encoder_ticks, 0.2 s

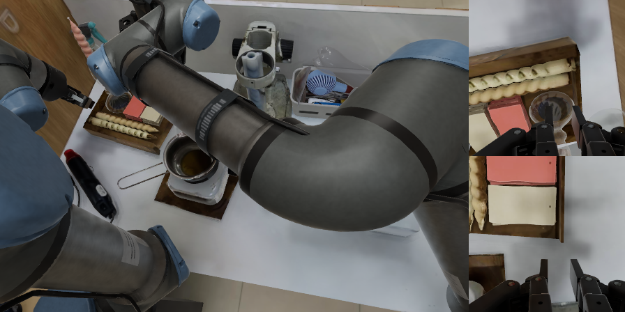R joints -35 -134 -57 -74 92 -27, 558 281 129, 1 8 -100, 99 -15 0, 23. L joints -44 -89 -126 -44 76 -116, 469 503 132, 32 -3 -95, 33 94 8, 21. Camera 74 -14 753, 42 16 -89, 17 -98 -9
1654,520,1397,1203,3098,1744,23,1548,1033,618,1552,2909,730,21

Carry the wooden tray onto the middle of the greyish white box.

1650,481,1430,1207,3099,1741,24,1553,963,623,1648,2905,642,20
